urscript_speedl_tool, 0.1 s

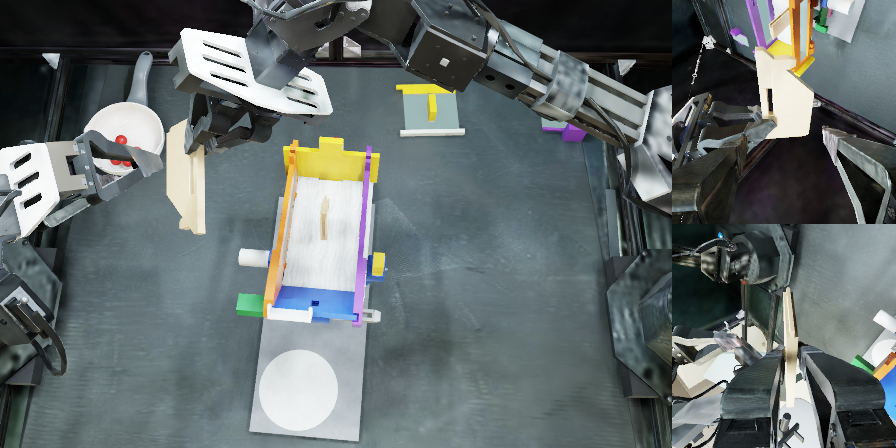R -135 529 275, -67 72 -18, 70 70 15, 8. L -187 504 232, 63 67 38, -74 67 3, 59. Camera 868, -1 94 35, 100 1 0

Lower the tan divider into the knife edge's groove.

speedl(in_tool([-0.059, 0.155, -0.041, -0.88, -0.34, 0.63]), a=5) # right
rq_move(255) # right
speedl(in_tool([-0.005, 0.058, -0.009, -0.06, 0.19, -0.96]), a=5) # left
rq_move(0) # left
